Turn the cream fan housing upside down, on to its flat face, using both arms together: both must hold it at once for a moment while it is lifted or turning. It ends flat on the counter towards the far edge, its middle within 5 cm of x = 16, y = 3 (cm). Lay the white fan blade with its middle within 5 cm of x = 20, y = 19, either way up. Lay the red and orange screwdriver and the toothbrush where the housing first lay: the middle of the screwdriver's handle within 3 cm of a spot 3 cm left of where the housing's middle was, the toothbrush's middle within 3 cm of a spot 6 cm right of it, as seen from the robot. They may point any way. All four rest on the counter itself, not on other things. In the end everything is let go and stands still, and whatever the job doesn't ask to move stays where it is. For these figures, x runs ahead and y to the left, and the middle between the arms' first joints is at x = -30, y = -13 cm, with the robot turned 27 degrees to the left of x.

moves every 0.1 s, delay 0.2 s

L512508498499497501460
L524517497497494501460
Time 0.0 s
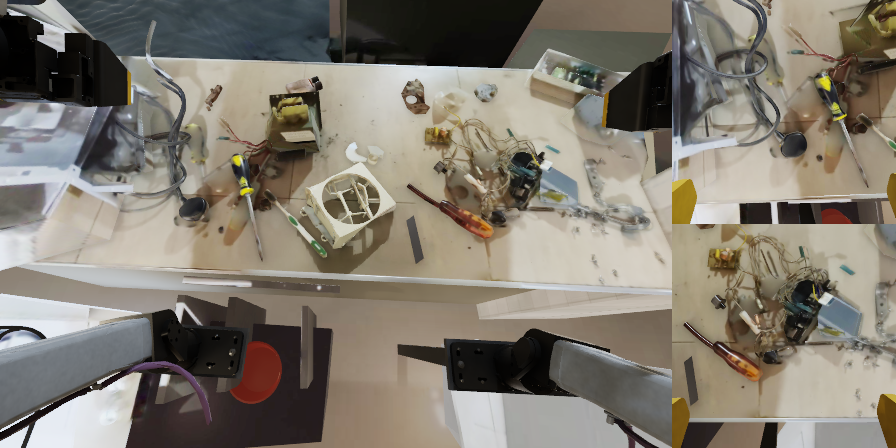C568 R590561306503589546600498497093 L429561315503589546600501493093

L530520496497492502464
L528516495500488502483
L525513495502484503492
L526514495502483503500
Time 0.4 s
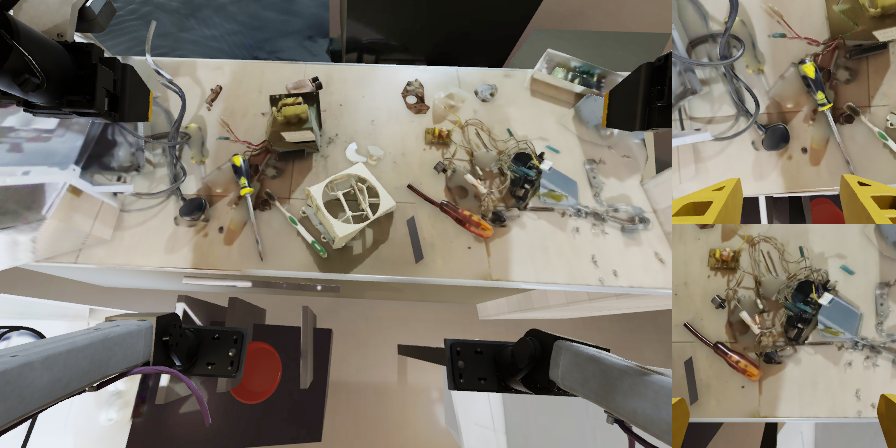C568 R590561306503589546600498497093 L440569313502592538600501493037

L527516496501482503500
L526517497501481504500
L527519498501481504500
L527523499499481504500
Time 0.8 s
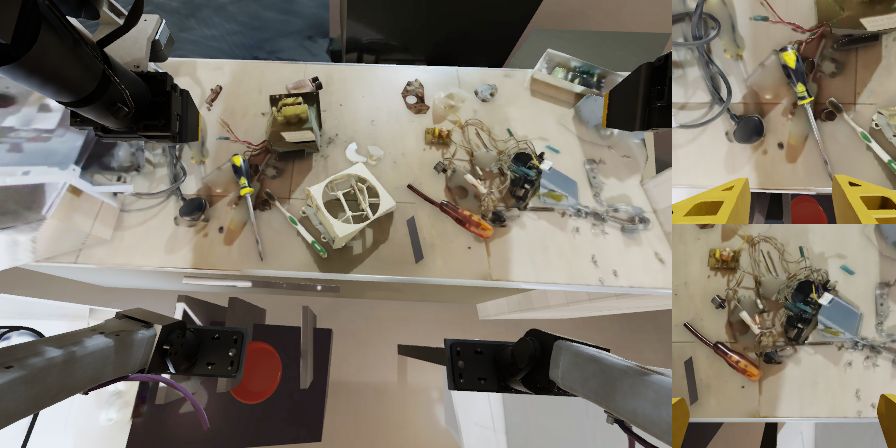C568 R590561306503589546600498497093 L452575310496593536600503502037

L527525499499481504500
L527525499499481504500
L528524498499482504500
L528524498499482504500
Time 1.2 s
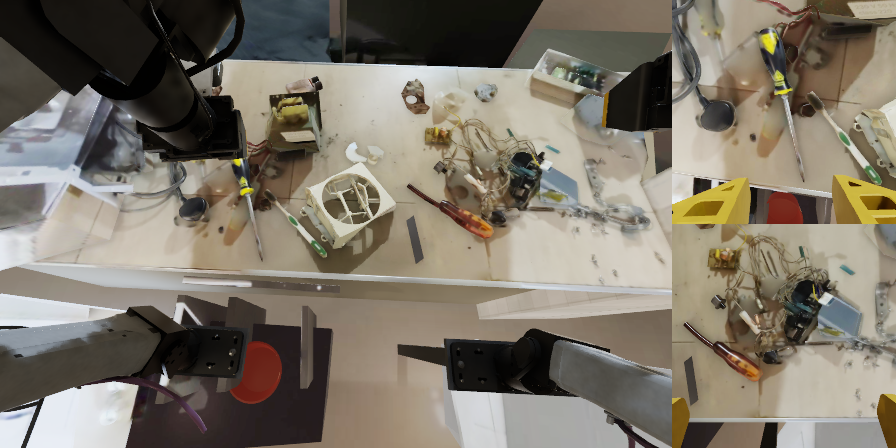C568 R590561306503589546600498497093 L464583309489594531599507513037

L529524497499482504500
L529523497499483504500
L530521498500484504500
L532517500501484504500
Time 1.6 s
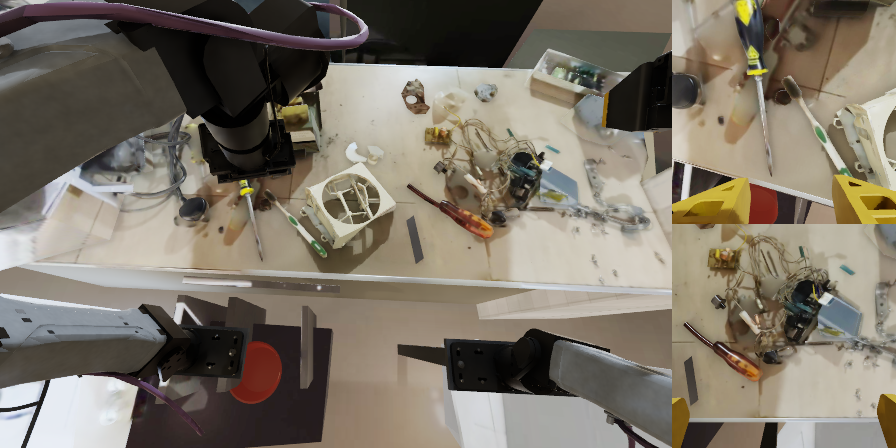C568 R590561306503589546600498497093 L475593306482596524596512524037

L533515500501485503500
L532515499501485503500
L527515497500486504500
L519510497500488504500
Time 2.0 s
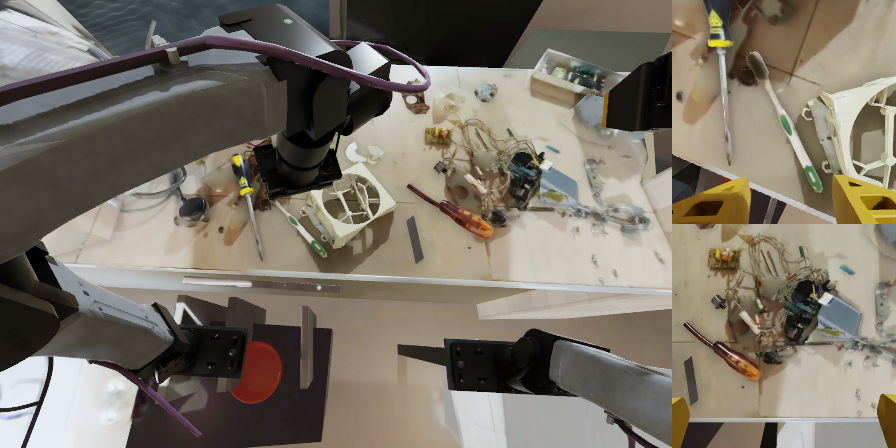C568 R590561306503589546600498497093 L488601306478596519593514535037

L515508496499490504500
L511505495498491504500
L509505494497493504500
L506505492496494505500
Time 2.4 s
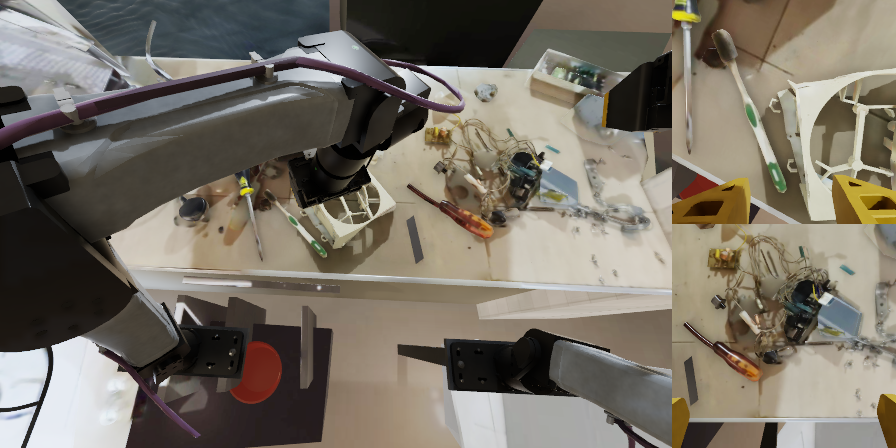C568 R590561306503589546600498497093 L496606307476595518589514544037

L503504490496495505500
L502502490496496505500
L501501489495496505500
L500501490495496505500
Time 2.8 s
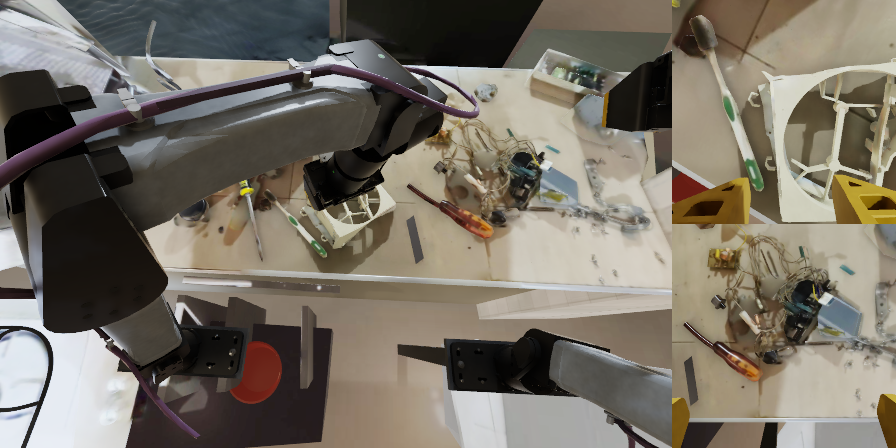C568 R590561306503589546600498497093 L500609307475595517587514547037

L499502490495496506500
L497502489495497506500
L496500489495498506500
L494498490496499505500
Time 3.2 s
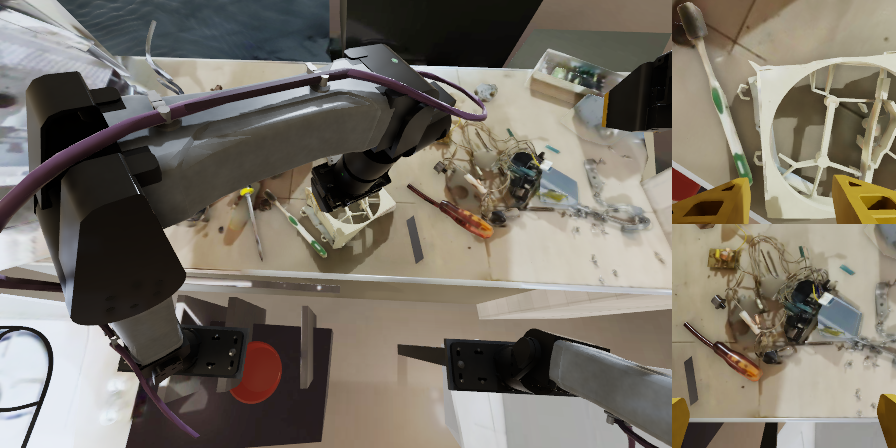C568 R590561306503589546600498497093 L502610307475596516586514549037

L493497491496499505500
L492497491496499505500
L492497491496499505500
L492497491496499505500
L493497492496499505500
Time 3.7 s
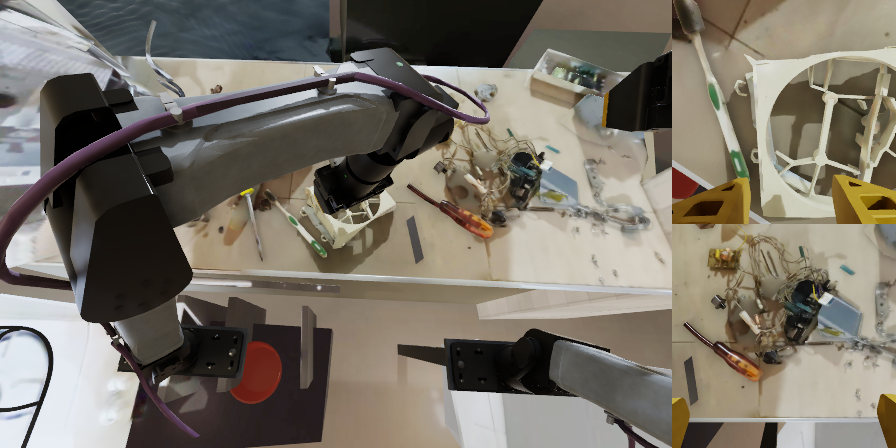C568 R590561306503589546600498497093 L503610306475596515586515550037

L494498493497499505500
L495499495497500504500
L495500496
L497500498
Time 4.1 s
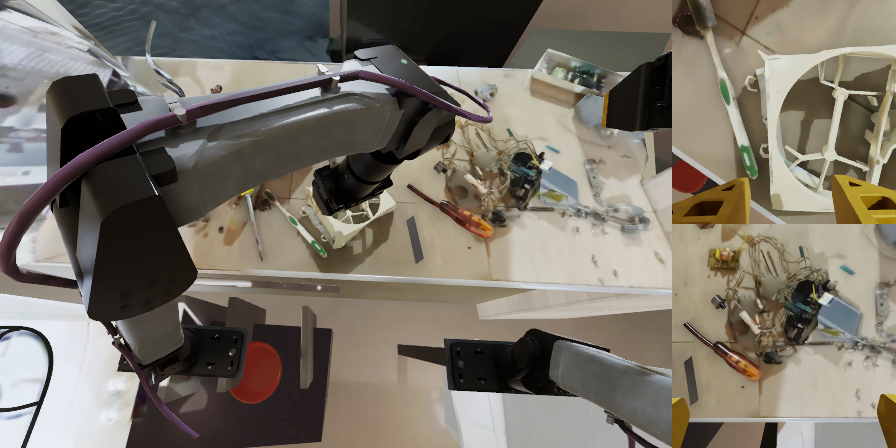C568 R590561306503589546600498497093 L501610304471595512585519550037

hold
hold
hold
L495508500501501499500
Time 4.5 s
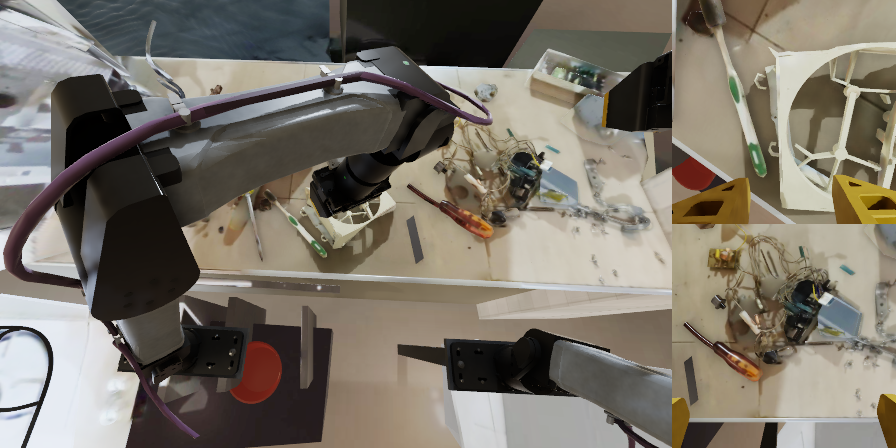C568 R590561306503589546600498497093 L501610304470595512584521550037

L490516499501503500500
L488525501
L492524507503502496500
L497519512505502493500
L498517515506501493500
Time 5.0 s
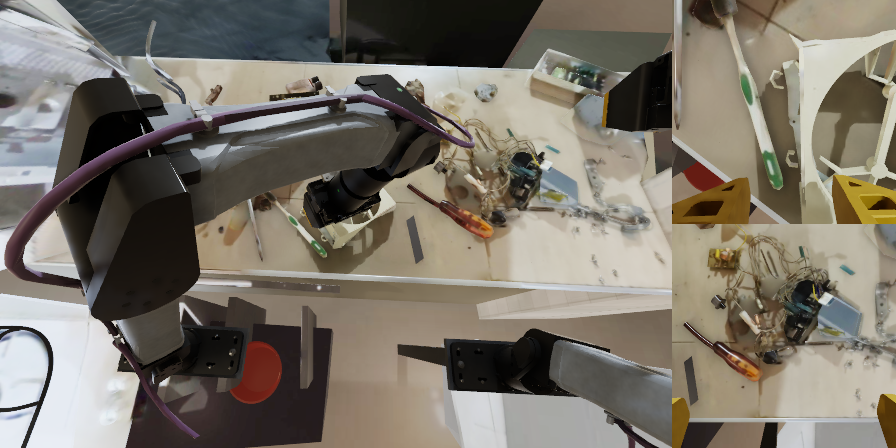C568 R590561306503589546600498497093 L496618301464593508583528547037

L499513516506501493500
L499511515506501493500
L499508514506502494500
L499506512505501495500
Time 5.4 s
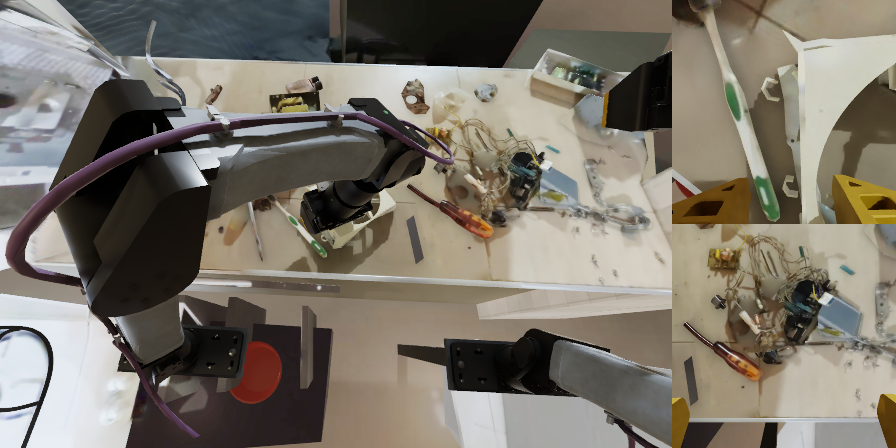C568 R590561306503589546600498497093 L495624302466594508584527548037

L501501512505501495500
L500498511505501495500
L499497510504501496495
L498497509504501496495
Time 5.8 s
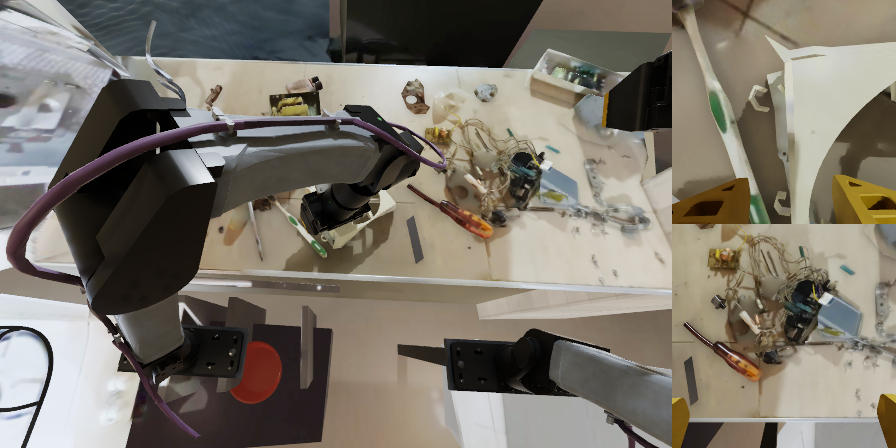C568 R590561306503589546600498497093 L495627303468594509585525547037

L499496509504501496490
L499496508504501496490
L500494507504500497490
L501494506504500498490
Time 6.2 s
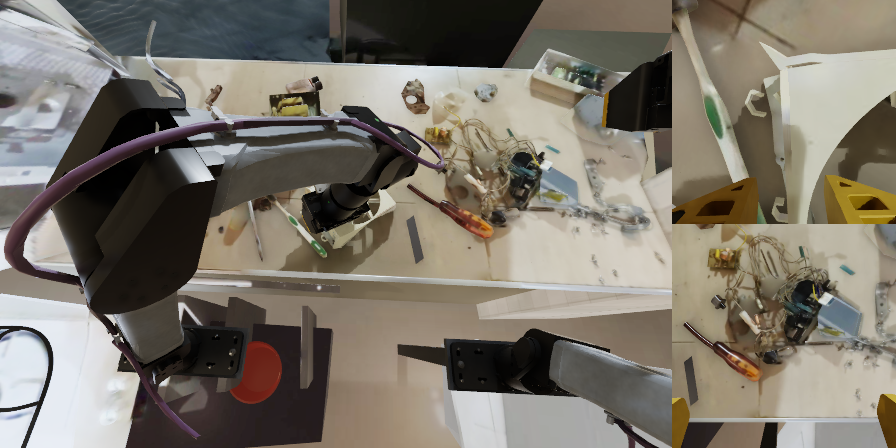C568 R590561306503589546600498497093 L494628303468594509585524547024

L501496504503501499490
L499499503502501500491
L498500502501500501493
L498500501501500501495
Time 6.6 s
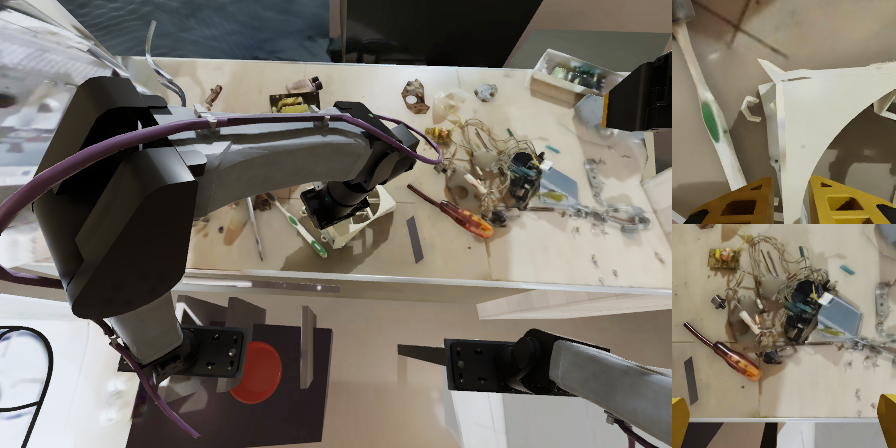C568 R590561306503589546600498497093 L495626305472595512586520547009

L499500501500500501495
L499500500500500501495
hold
L499500500500500501505
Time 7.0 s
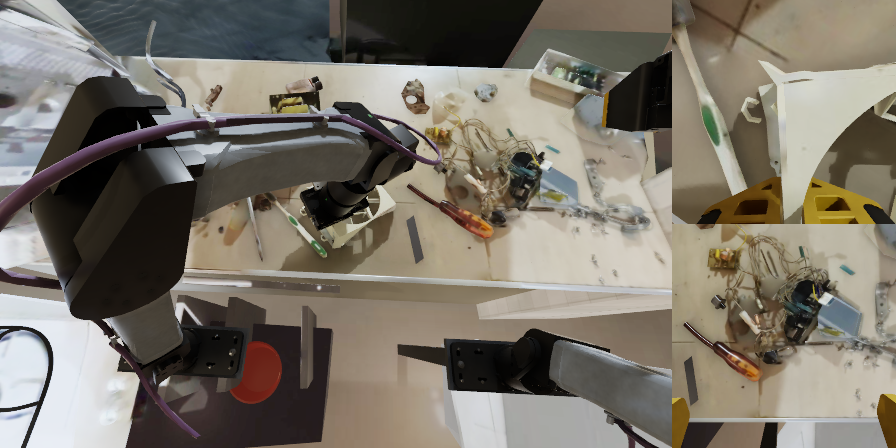C568 R590561306503589546600498497093 L495626305471595513586520547005

hold
L499485500501500498500
L499470500502500496500
L499470500502500496500
L496463503505501491500
L495460507507502486500
R489509505 L492466510508503483500
R478518510502501500500 L492477511508503482500
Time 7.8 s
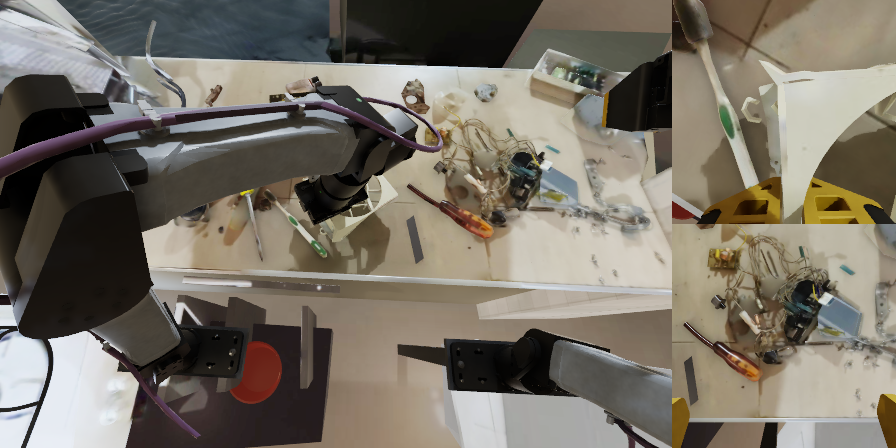C568 R590561306503589546600498497093 L493616306478596518587510548005

R472524513 L498491510507504483500
R473521514505504500500 L504497510506505482500
R475516517508506499500 L508496512507506480500
R473517518509506499500 L509491514508506478500
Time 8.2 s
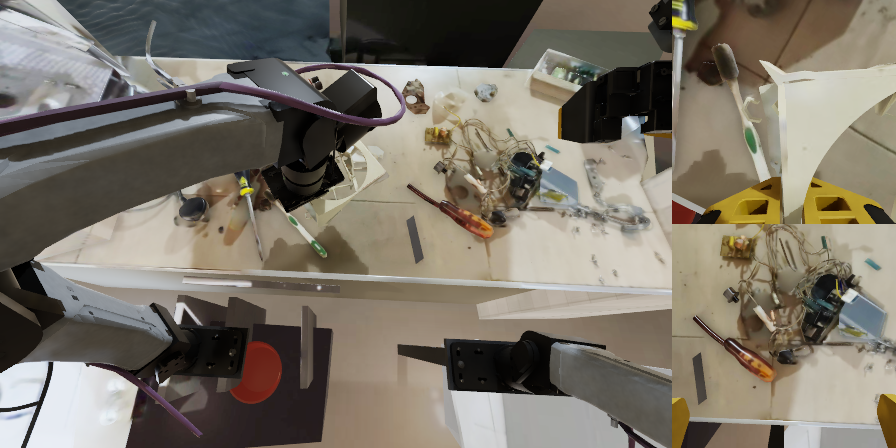C568 R581570309500590543600499501093 L486610309490596526588496548005

R483510514508506499500 L513491513507505481500
R484510515508507500500 L514490513507506481500
R481512517509507500500 L514491514508506481500
R473519518508505500500 L510490514509506479500
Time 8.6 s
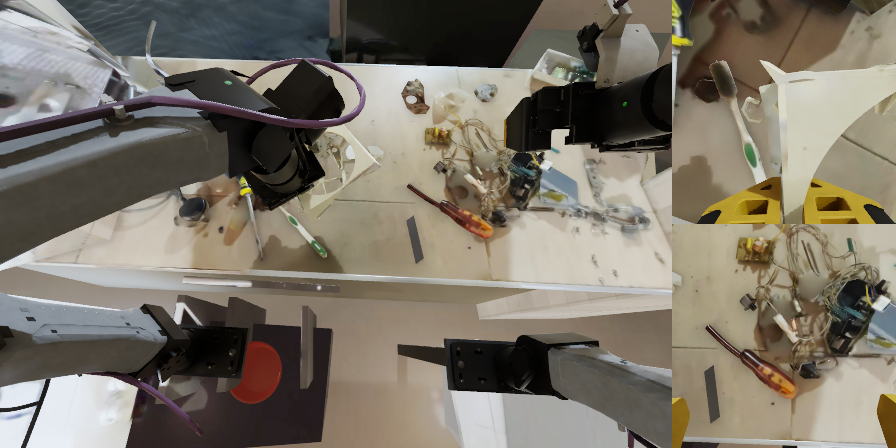C568 R573577312502589545600498500093 L483608311501595532587483546005

R481513514507505500500 L512488513508506482500
R482512517507506500500 L514486515509507480500
R479516519506506499500 L515485516510507479500
R472525520505505499500 L511486516510507478500
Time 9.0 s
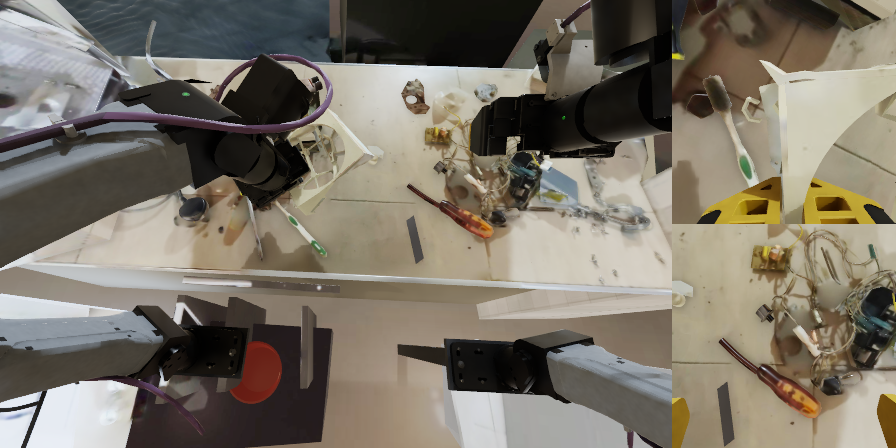C568 R565582316502586550600499498093 L481607314514592537585469544005

R480522516504505499500 L514485514509507481500
R482521517505506499500 L516482516511508480500
R479519519506506500500 L516481517512508479500
R472525521505505500500 L512480517513508477500
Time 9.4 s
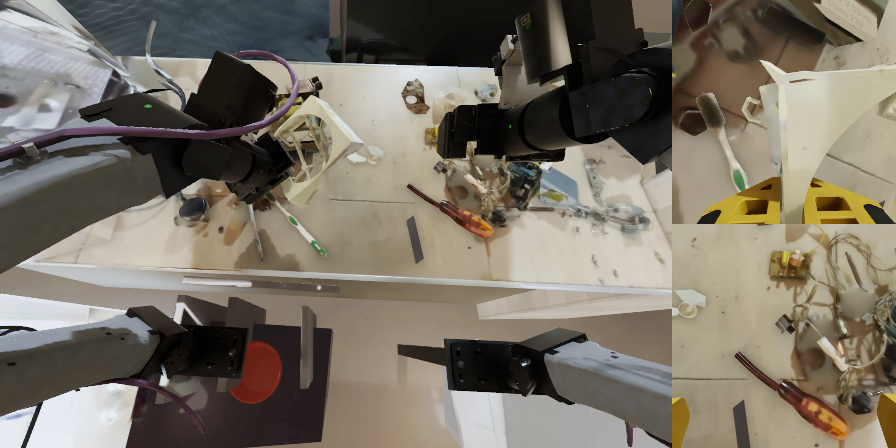C568 R557589319503586551600498497093 L478607316523588541581459542005

R479521516504504499500 L515479516512508481500
R480521516505505499500 L517477516513509480500
R478520517506505499500 L516476517514510479500
R472526519505505499500 L511476518515509477500
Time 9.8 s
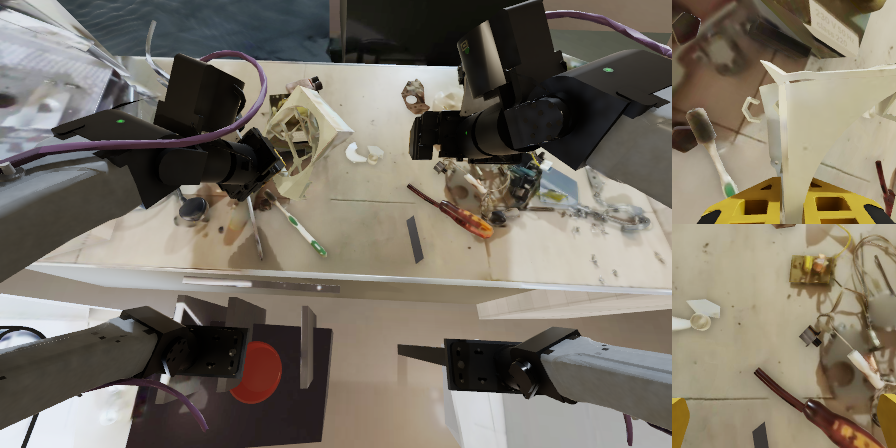C568 R549596324504584554600498495093 L476605319535581547575446539005

R480522514504504499500 L513475516514509481500
R480522514504505500500 L516472516515510480500
R478521516505505500500 L515470517516510479500
R471527518505505499500 L511470518517510478500
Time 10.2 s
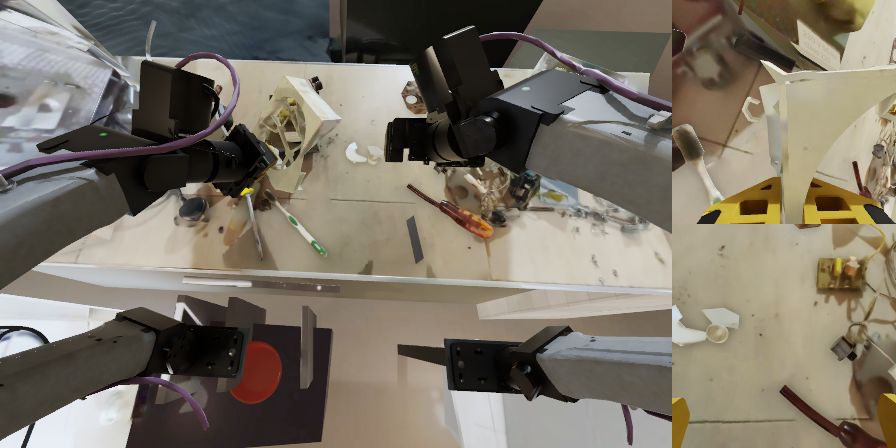C568 R541603328505583556600498494093 L474604322545574551567435535005

R478520514504504499500 L512471515516509482500
R478516516506504500500 L514469514517510482500
R476512520508505501500 L514468514517511482500
R471516522508504500500 L510469514517510481500
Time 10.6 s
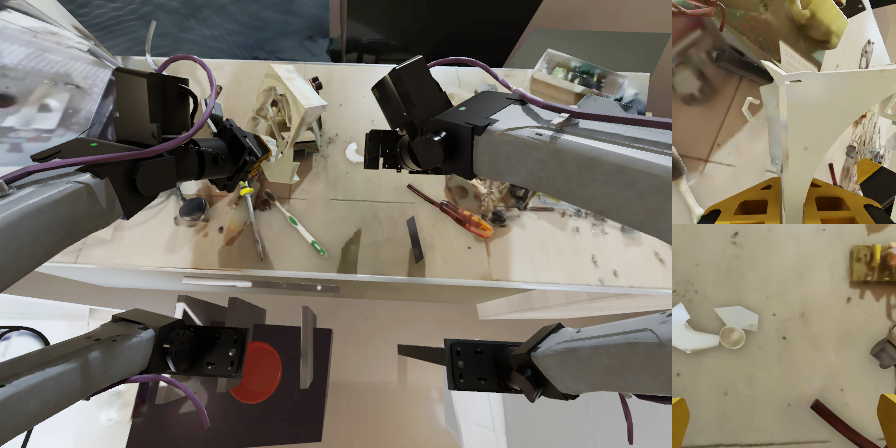C568 R534612330506583555600497493093 L472603324552566554559426532005

R474513519507504500500 L511470512516510483500
R478507518507504501500 L514474509513510487500
R482503518507504501500 L516476506511509490500
R483503517506503501500 L515479505509508491500
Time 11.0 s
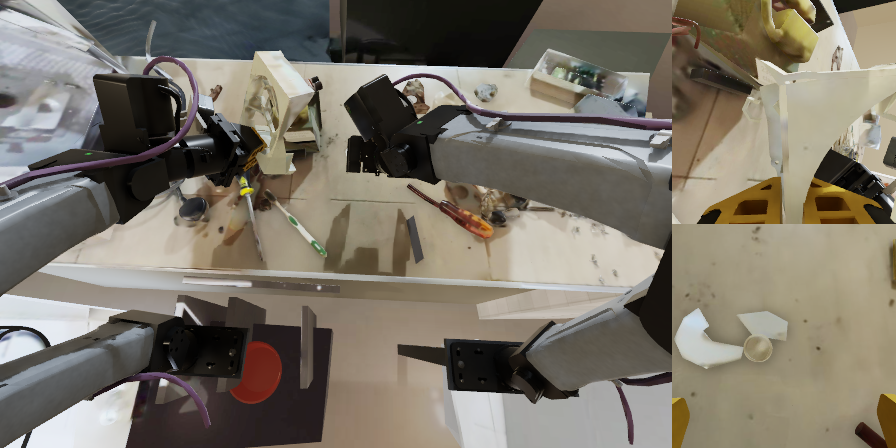C568 R526620334507581558600497491093 L471600327560555558551418524005

R485505513505503500500 L513482505508507492500
R487504511504503500500 L513483504508507493500
R489503510504503499500 L511485504507506494500
R490502510504502499500 L508489503505505495500
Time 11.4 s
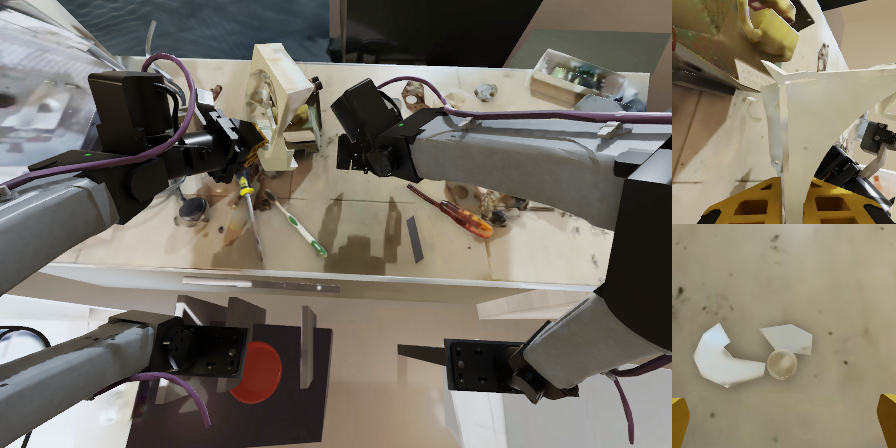C568 R522622337507580559600498490093 L473598328564550558549415520005

R491502509504502499500 L506493502503503497500
R490503508504502499500 L503497501502502498500
R491502508504502499500
R492501507504502499500
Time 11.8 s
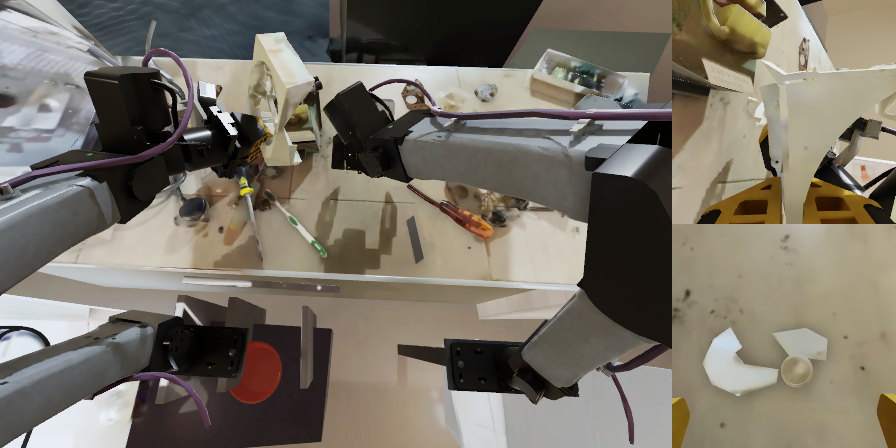C568 R520624338507580560599499490093 L475595328568545558546412514005

R495499506503502499500
R496498506503502499500 L499502500
R497498506503502499500 L499502500
R497499505503502499500 L499502500
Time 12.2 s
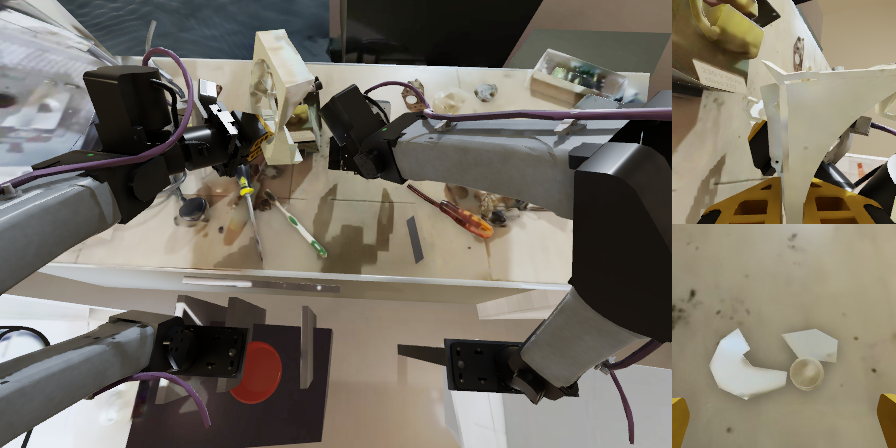C568 R519624339507579561599499490093 L475594328569544558545412513005

R498500504 L499502500
R499499502
R499499502
hold
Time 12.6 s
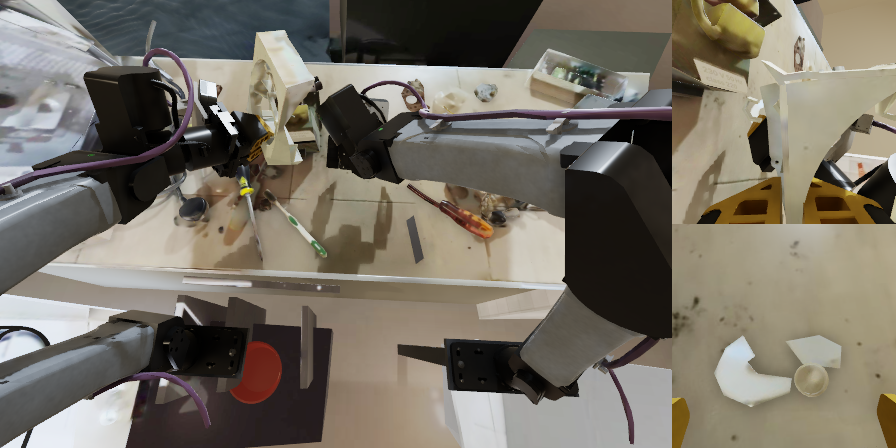C568 R518624340509578562599498488093 L475595328569544557545412513005

hold
hold
hold
R499505501
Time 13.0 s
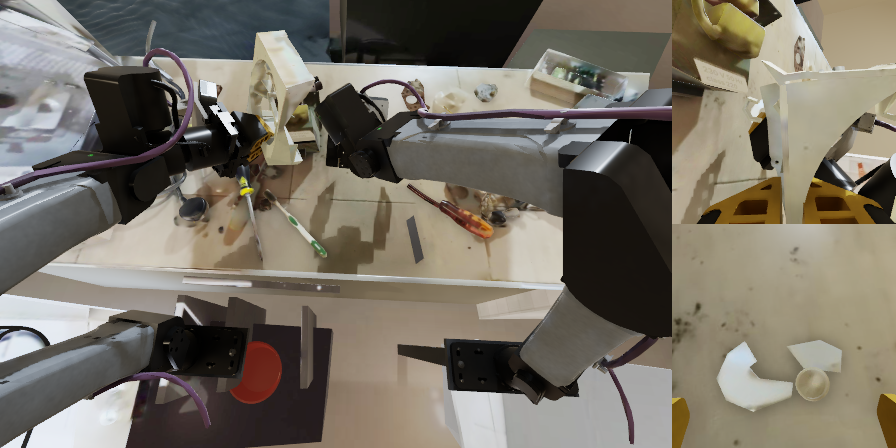C568 R518624340509577563599498488093 L475595328569544557545412513005

R499510504499498500500
R499514508
R500516511
R501515514
R501513515
R503511515
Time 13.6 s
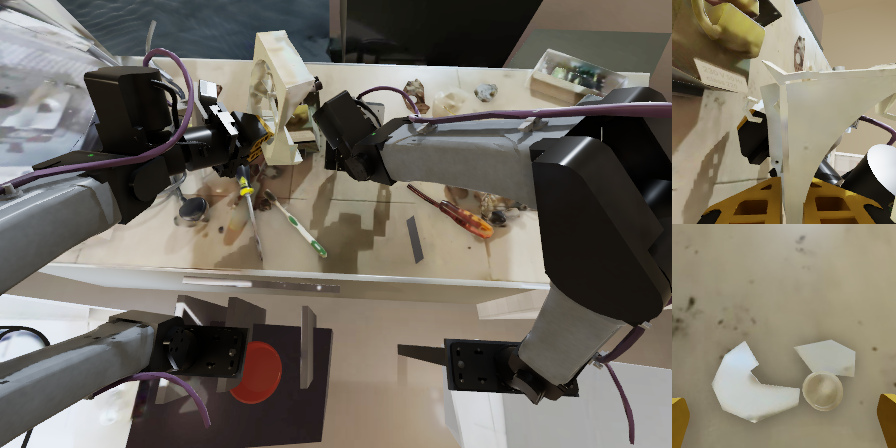C568 R517629342510577563599497488093 L475595328569544557545412513005

R503510514
R502510512
R501510511
R501507508
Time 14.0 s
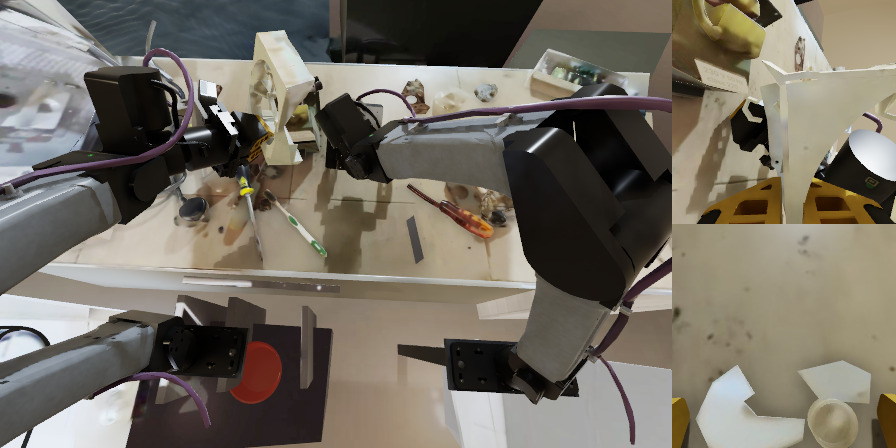C568 R517633346510577563599497488093 L475595328569544558545412513005

R503507504
R504507501497498500500
R504506500497498500500
R504507500497498500495
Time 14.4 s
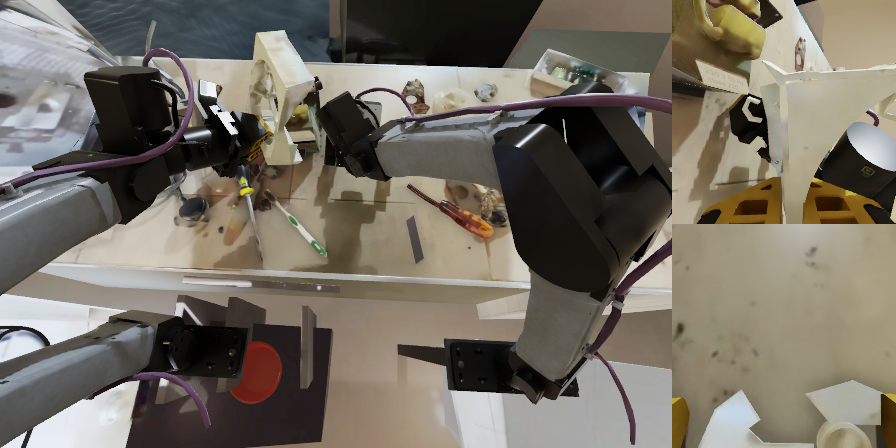C568 R517633348509576565599499488093 L475595329568544558546412513005

R504507500497498500495
R504506499497498500492
R504506498497499499492
R502506497497499499492
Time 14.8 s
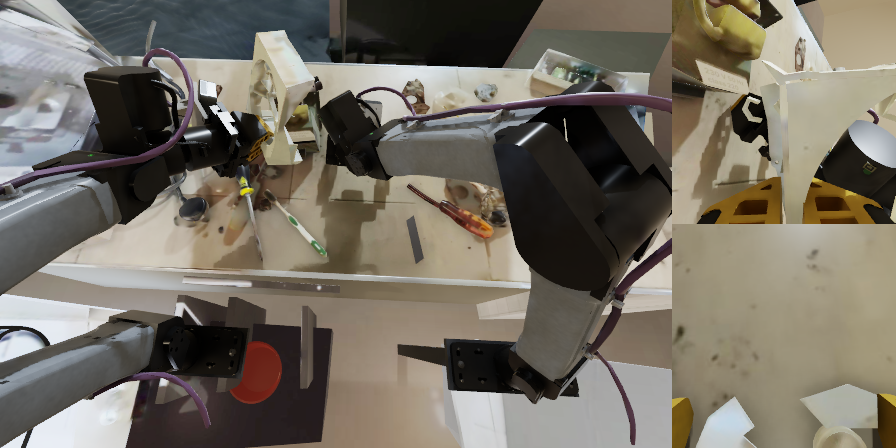C568 R517633348508576565599499489086 L475595329568544558546412513005

R502506496497499499492
R501506495497500499492
R501506495498500499492
R501506495498500499492
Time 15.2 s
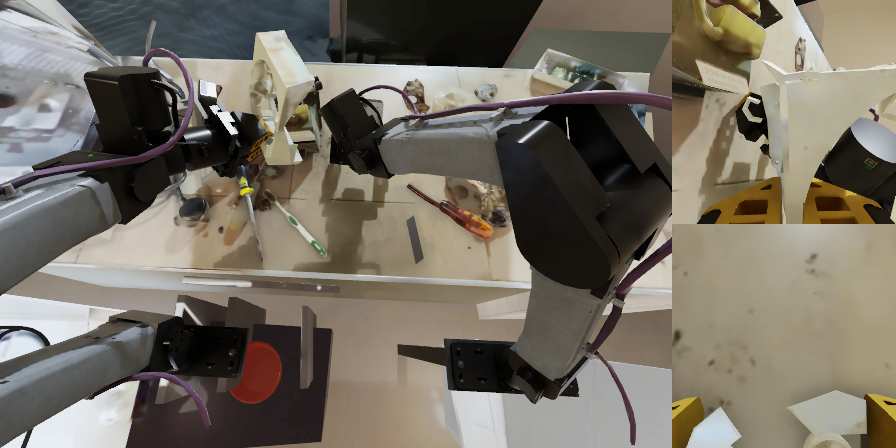C568 R517633349507576564599499489076 L475595329568544558546412513005

R501506495498500499495
R502506495498500499495
R501498494498500499506
R501490493
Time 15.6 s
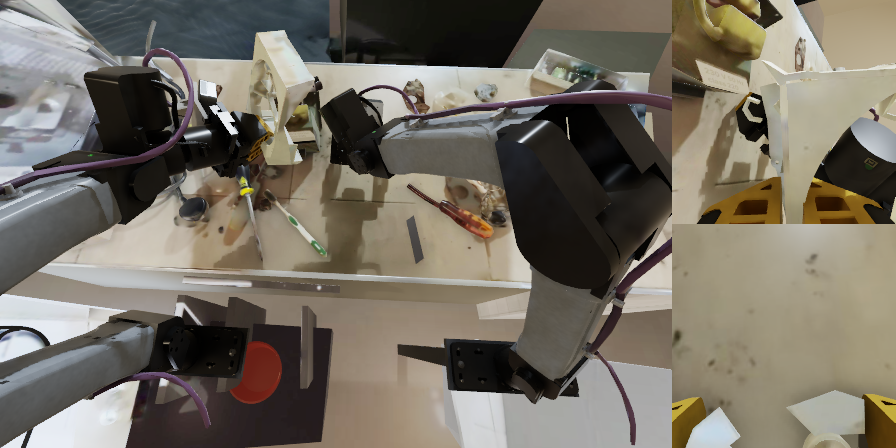C568 R517633349507576564599499489075 L475595329568544558546412513005

R501482494
R502475493
R502475494
R503476495
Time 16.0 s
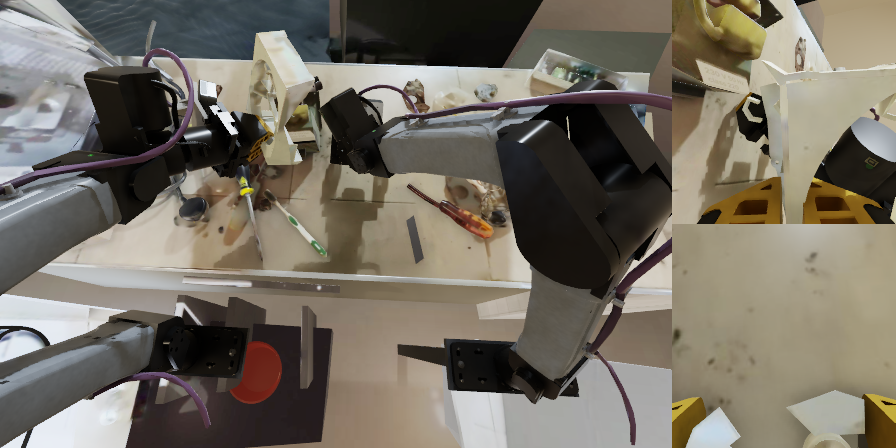C568 R517633348508577563599499489075 L475595329568544558546412514005

R502476497
R501476498
R501476499
R501476499
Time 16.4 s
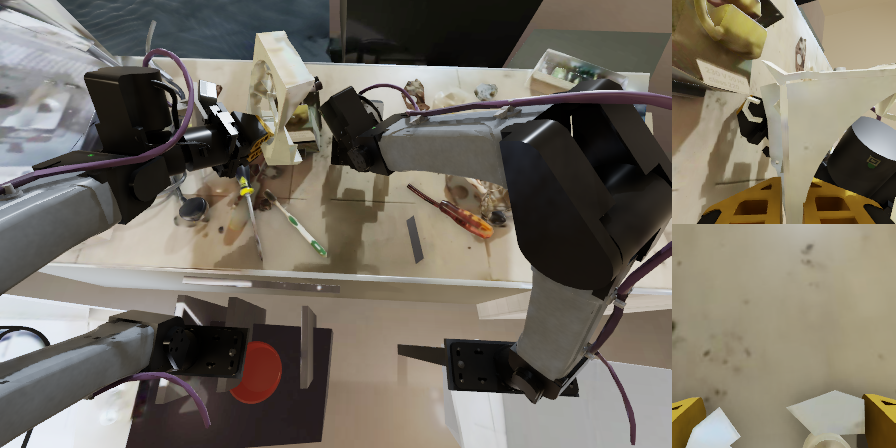C568 R518633347508578562599498489075 L475595328568544558546412514005

R499476501503500501500
R497478505505500503500
R495481507506501503500
R495486507505500503500
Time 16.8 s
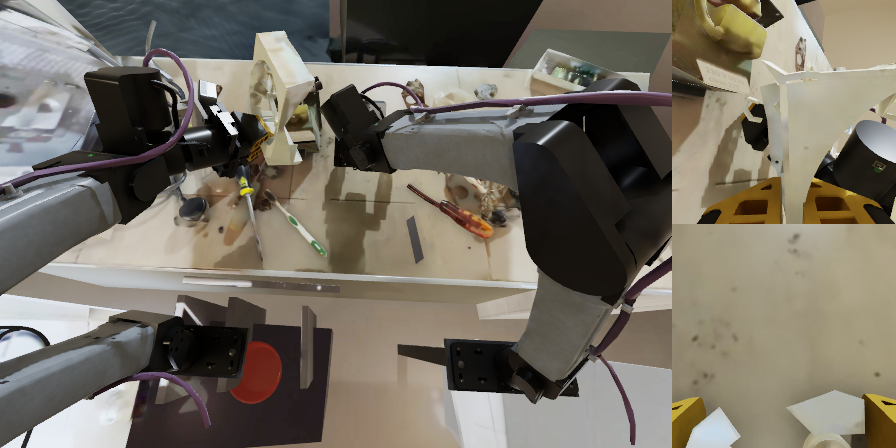C568 R519631345510580559599495489075 L475595328568545558546412514005

R495492506504500502500
R496495506503500502500
R496495506503500502500
R496495506503500502500
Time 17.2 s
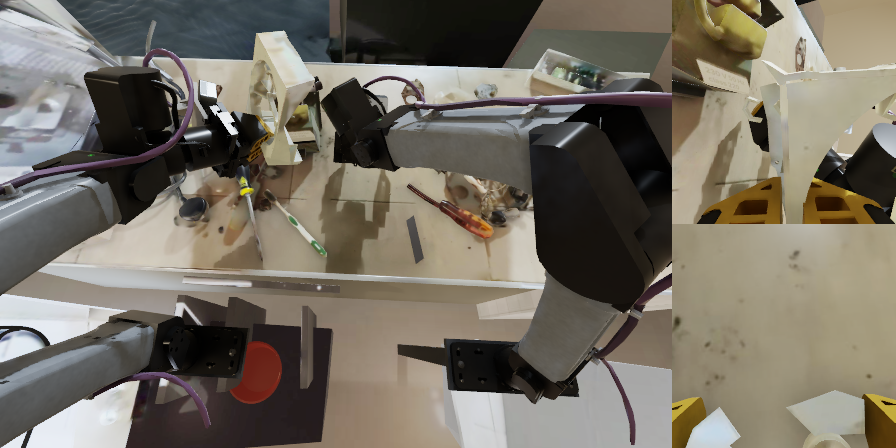C568 R519628345509579560599497489075 L475595328568545558546412514005

R497496505
R498498503
hold
hold
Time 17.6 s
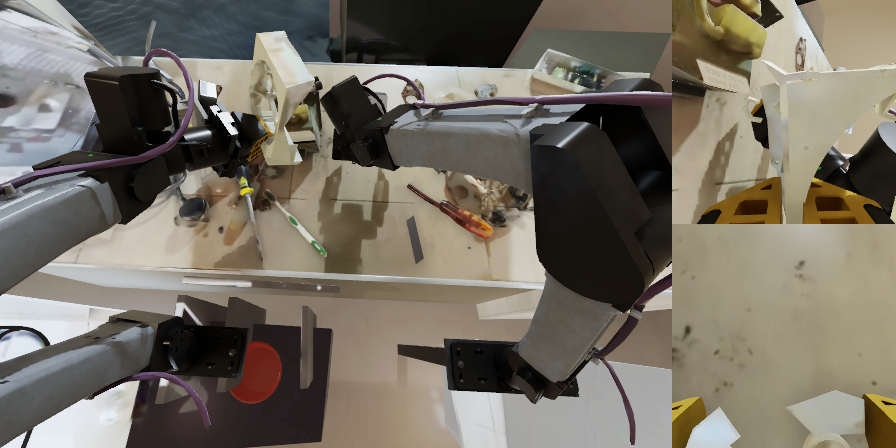C568 R518627347508578562599499489075 L475595328568545558546412514005

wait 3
R500486497
R500471495
R501463493
R501457493499499498500
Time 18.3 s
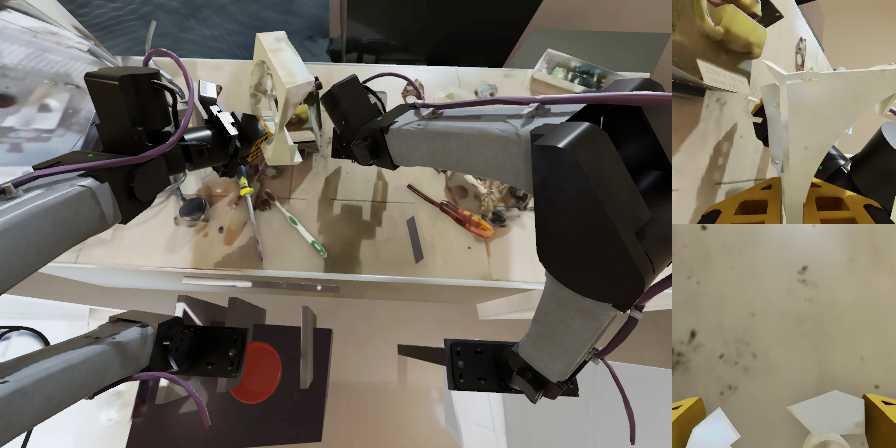C568 R518626347507577563599499489075 L475595328568545558546412514005

R502460493498497497500
R504464492496496496500
R506481490495496495500
R503491502495489495500
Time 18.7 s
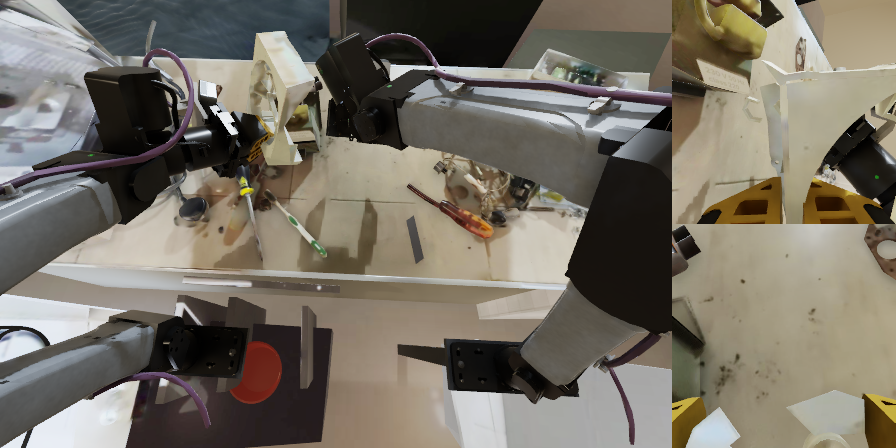C568 R515608349503574567600503491075 L475595328568545558546412514005

R498498515496482495500
R494505528497475496500
R493513537498473497500
R489526542498471498500
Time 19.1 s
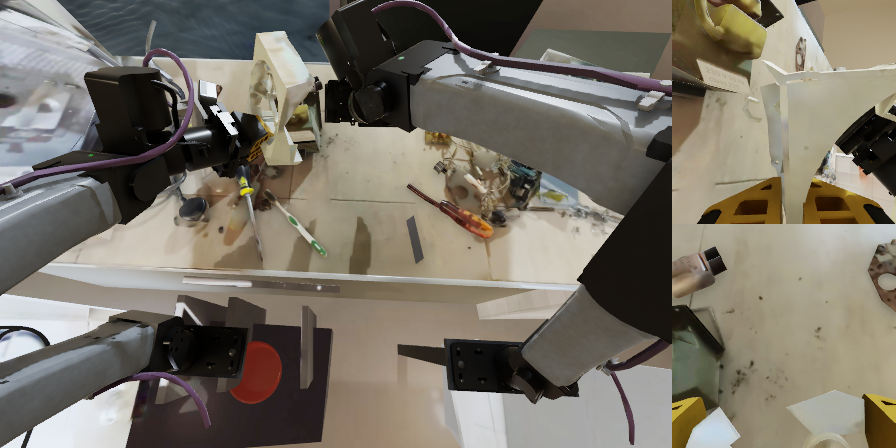C568 R514599352496573569600502504075 L475595328568545558546412514005

R483535542497469498500
R480535541498467499500
R479530541499467500500
R479526542500467501500
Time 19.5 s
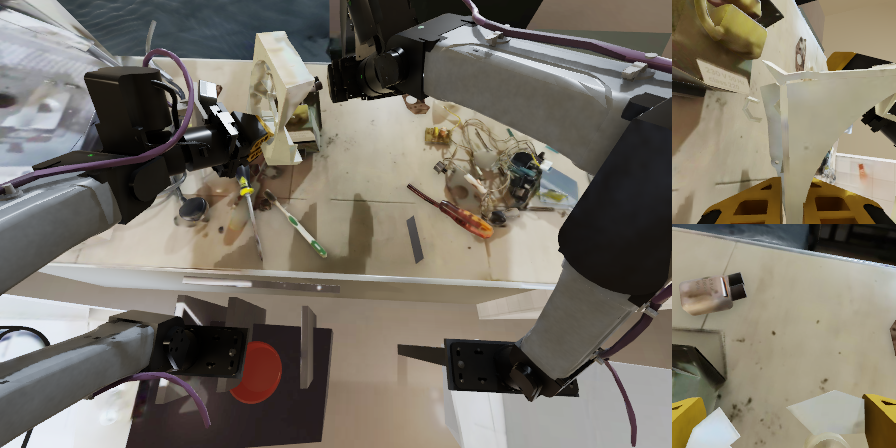C568 R513602366481572567596500528075 L475595328568545558546412514005

R480526541500467501500
R481533537499467500500 L508498502503500495500
R483542532496467499500 L517496504505501490500
R488545516493475498500 L517494505506501491500
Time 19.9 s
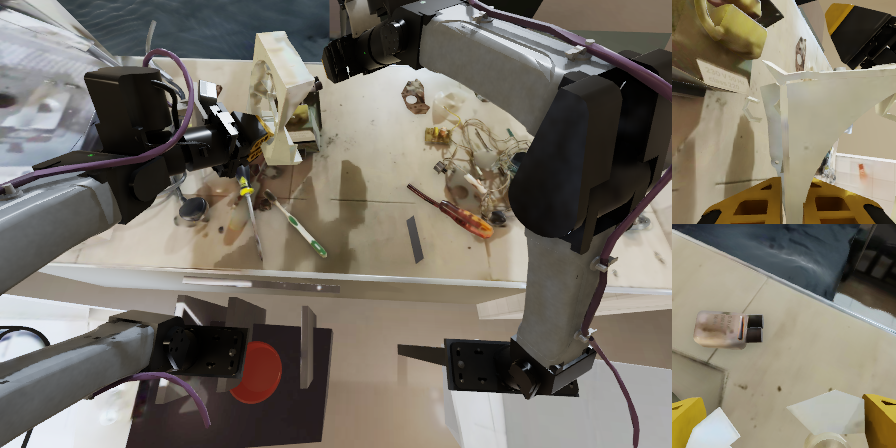C568 R508600383462566565585498552075 L475595328568544558545412514005

R488558507491479498500 L523486508510502488500
R488567502489482498500 L528478510515503484500
R488562503491486499500 L525479508514503486500
R490570499490490499500 L528477508515503484500
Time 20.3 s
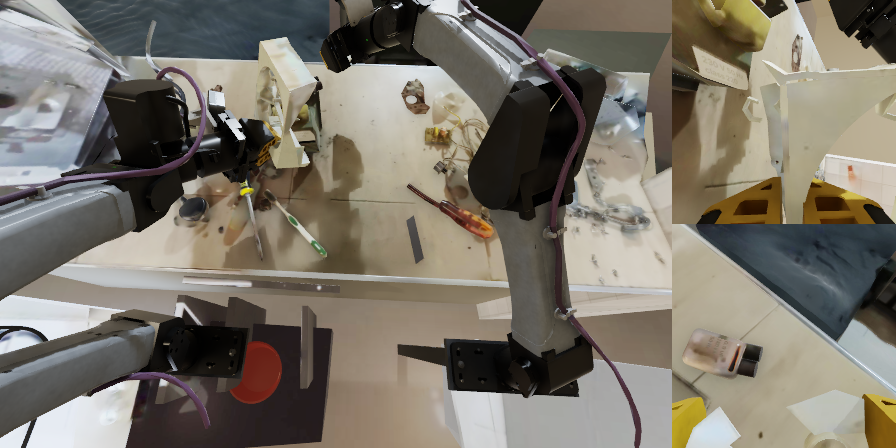C568 R504604392451564559574494568075 L479598329572537559536408514005

R493575495488493498500 L530470510518503481500
R493569497491495500500 L535470510520503479500
R493568498491496500500 L535470510520502477500
R496561496492496500500 L532464509521501477500
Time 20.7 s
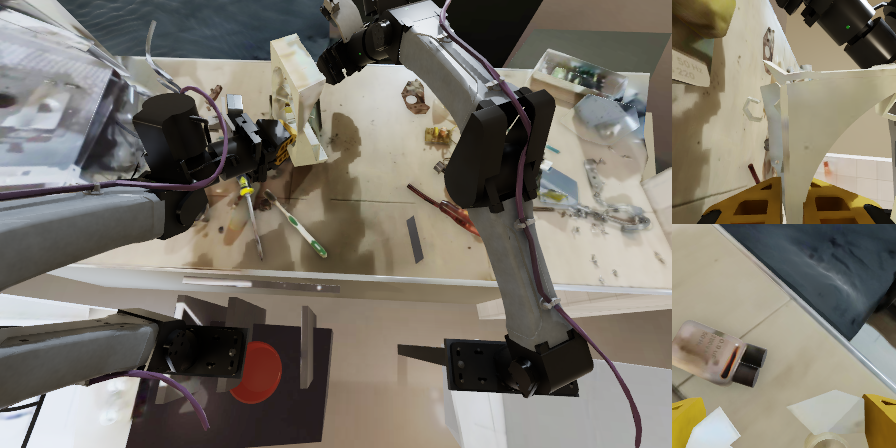C568 R501615394449566555570495571075 L488599331578524558523403509005

R496556497494496501500 L528459509522500477500
R496546496494496501500 L517459506519499483500
R497539495495496501500 L508461504517498487500
R497537494494496501518 L503463503514498491500
